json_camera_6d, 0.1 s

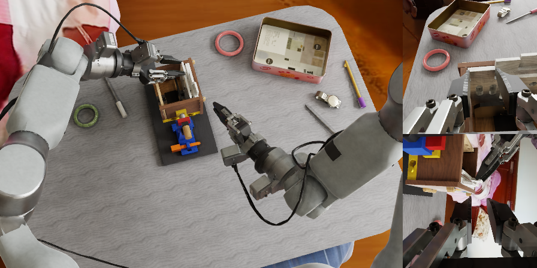R 37 -61 1110, -59 -65 48, -15 -50 -85, 20. L -53 -163 1171, 80 -2 60, 26 92 -31, 28. Camera 1254, 0 -33 -95
{"right": {"position": [0.037, -0.061, 1.110], "rotation": [-0.795, 0.574, -0.197, -0.150, -0.501, -0.852], "gripper": 0.020}, "left": {"position": [-0.053, -0.163, 1.171], "rotation": [0.547, -0.401, -0.735, 0.255, 0.916, -0.310], "gripper": 0.028}}

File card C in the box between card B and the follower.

{"right": {"position": [0.037, -0.061, 1.110], "rotation": [-0.794, 0.575, -0.196, -0.151, -0.500, -0.853], "gripper": 0.019}, "left": {"position": [-0.054, -0.162, 1.173], "rotation": [0.552, -0.400, -0.732, 0.254, 0.916, -0.309], "gripper": 0.000}}
